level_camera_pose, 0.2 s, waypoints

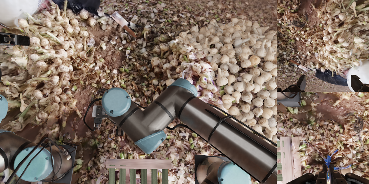R -58 838 144, 0 100 0, 8 0 100, 8. L -388 595 359, 5 89 46, -100 1 9, 88. Camera 1162, 0 95 30, 100 0 0
R485710286500600500508500600008 L403649340505589546400501509088

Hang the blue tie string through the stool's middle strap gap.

R495706264499600500472500596000
